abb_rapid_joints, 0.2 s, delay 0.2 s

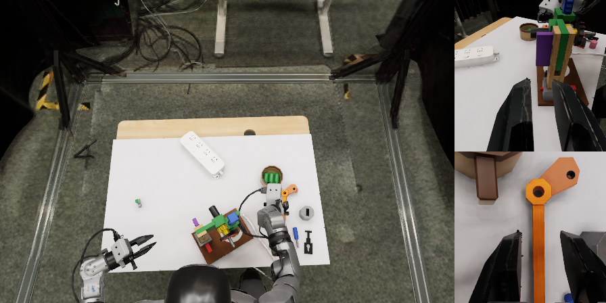R joints -36 -19 14 28 40 53 -42, 330 -237 60, 44 -42 -80, -16 -91 39, 31. L joints 22 51 18 -6 -39 -10 -68, 192 186 219, 47 -85 -25, -88 -48 0, 17. Camera 65 -42 1196, 38 0 -92, -3 -100 -1
T_ROB_R: MoveAbsJ [-36.1,-18.7,13.5,28.2,39.9,52.8,-41.6], vmax, fine, tool0;
T_ROB_R: g_MoveTo 31.3;
T_ROB_L: MoveAbsJ [22.3,51.1,18.1,-5.9,-38.9,-10.4,-67.6], vmax, fine, tool0;
T_ROB_L: g_MoveTo 16.7;

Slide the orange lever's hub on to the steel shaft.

T_ROB_R: MoveAbsJ [-38.0,-19.3,15.4,34.4,38.1,48.8,-36.4], vmax, fine, tool0;
T_ROB_R: g_MoveTo 32.1;
T_ROB_L: g_MoveTo 15.6;
